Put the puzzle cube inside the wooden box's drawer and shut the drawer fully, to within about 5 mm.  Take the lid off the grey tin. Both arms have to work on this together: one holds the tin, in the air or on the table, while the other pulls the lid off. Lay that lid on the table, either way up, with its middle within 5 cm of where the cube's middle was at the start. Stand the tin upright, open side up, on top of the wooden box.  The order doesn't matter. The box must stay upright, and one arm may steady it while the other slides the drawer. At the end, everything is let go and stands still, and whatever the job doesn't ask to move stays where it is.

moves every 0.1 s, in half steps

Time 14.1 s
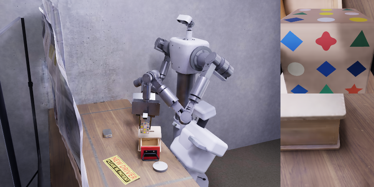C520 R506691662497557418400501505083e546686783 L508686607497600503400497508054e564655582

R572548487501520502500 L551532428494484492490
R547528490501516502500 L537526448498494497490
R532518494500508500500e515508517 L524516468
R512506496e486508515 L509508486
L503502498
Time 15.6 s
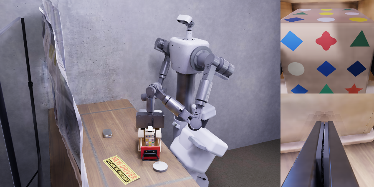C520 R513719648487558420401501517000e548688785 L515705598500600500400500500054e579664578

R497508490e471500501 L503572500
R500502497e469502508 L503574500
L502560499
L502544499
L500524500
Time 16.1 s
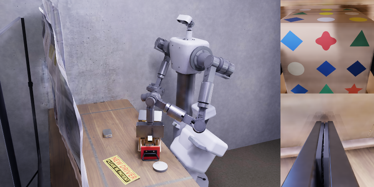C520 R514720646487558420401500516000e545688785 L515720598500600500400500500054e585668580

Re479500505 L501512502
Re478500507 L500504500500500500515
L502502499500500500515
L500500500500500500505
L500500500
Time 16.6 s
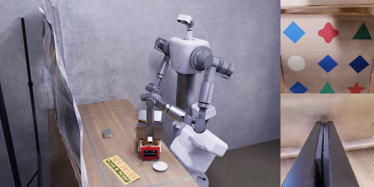C520 R513719646487558420401500516000e542687786 L515721597500600500400500500068e585669580

hold
hold
hold
hold
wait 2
L500488500
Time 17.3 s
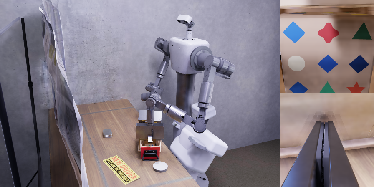C520 R514720646487558420401500516000e542687786 L515721597500600500400500500068e585668580

L500474500
L500444500
L500420500
L497420482496500501500
L497428465493500500500
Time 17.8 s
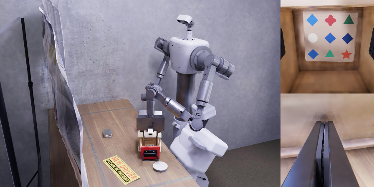C520 R514720646487558420401501516000e542687786 L516705595501600498400501500068e580663577

L498460422483502500472
L497488388476504501472
L497510388476502501489
L499526401480502500500
L501552430490502500500
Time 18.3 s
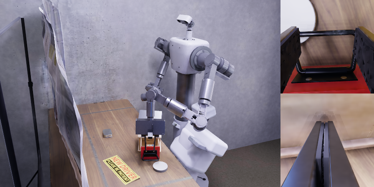C520 R514720646487558420401500516000e542687786 L515704572500598481400500503041e583656568

L501574454
L502576476
L502568489
L502548499
L501532502
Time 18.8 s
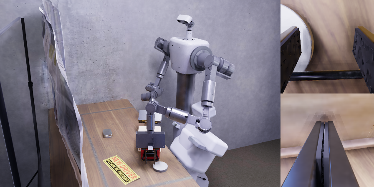C520 R514720646487558420401500516000e542687786 L515722565500598480400500502041e589660568

L501514502
hold
hold
hold
L499498513
L497498527
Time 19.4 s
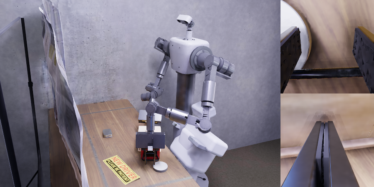C520 R514720646487558420401500516000e542688786 L515723567500598480400500503041e589661569

L498496541
L497494550
L496494552
L499496556
L497498557
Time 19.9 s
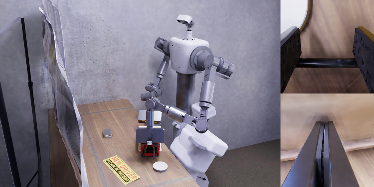C520 R513720647487558420401500517000e542688786 L514721577500597478400500501041e586664574

L495498558
L500500500500500500500
L500500500500500500500
L506500498
L499502506
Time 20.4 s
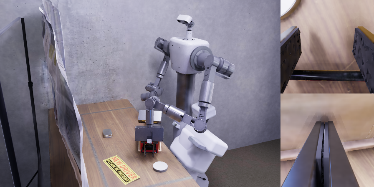C520 R513720647487558420401500517000e542688786 L514721582500598479400500503041e584665576

L501500494
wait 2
L500500503
hold
L501500504
L499498506
L499500506
L499500506
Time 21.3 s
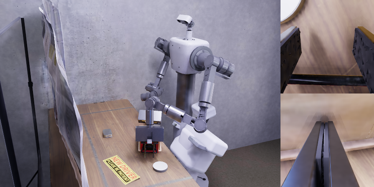C520 R513720647487558420401500517000e542688786 L514721581500598478400501502041e585665576

L499500506
L501500504
L502500506
L500500507
L499500506
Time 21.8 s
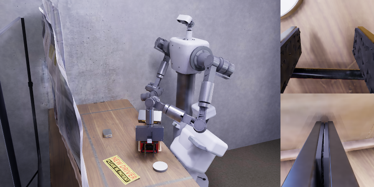C520 R513720647487558420401500517000e542688786 L514721582500598478400501502041e584666577

L499500506
L499500506
L499500506
L500500507
L501500504
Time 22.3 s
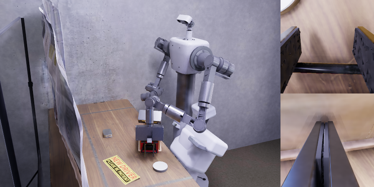C520 R513720647487558420401500517000e542688786 L514721584500598478400501502041e584666577

L500500503
L501500504
L500498507
L499498506
L499500506
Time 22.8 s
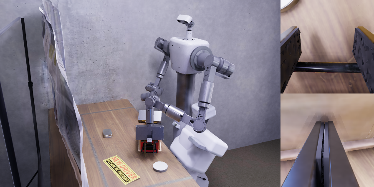C520 R513720647487558420401500517000e542688786 L514720584500598478400501502041e584666578

L501502504
L501500504
L499500506
L499500506
L501500504
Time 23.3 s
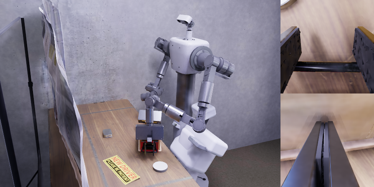C520 R513720647487558420401500517000e542688786 L514720585501597478400501502041e583667578

L501500504
L499500506
L499500506
L499500506
L499500506
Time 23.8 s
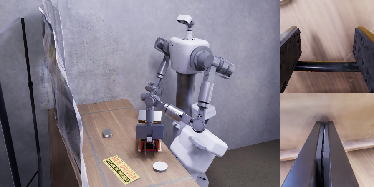C520 R513720647487558420401500517000e542688786 L514720586501597478400501502041e583667579

L500500507
L500500507
hold
L500500503
L501500504
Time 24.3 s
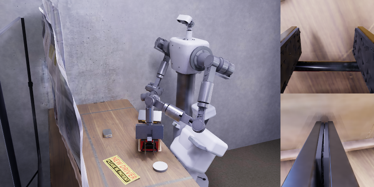C520 R513720647487558420401500517000e542688786 L514720587501597478400501502041e583667579

L499500506
L499500506
L501498504
L501498504
L499500506
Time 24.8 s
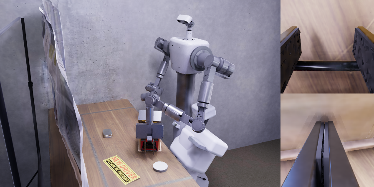C520 R513720647487558420401500517000e542688786 L514720589501597478400501501041e582667580

L499500506
L502500506
L501500504
L499500506
L499500506
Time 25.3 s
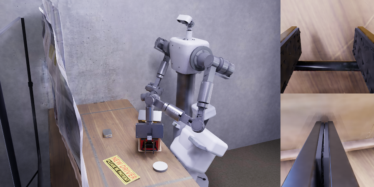C520 R513720647487558420401500517000e542688786 L514720590501597478400501502041e582668581

L499500506
L501500504
L499498506
L500500507
L500500507
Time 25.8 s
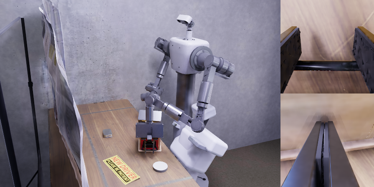C520 R513720647487558420401500517000e542688786 L514720591501597478400501501041e581668581

L499500506
L501500504
L499500506
L501500504
L501500504
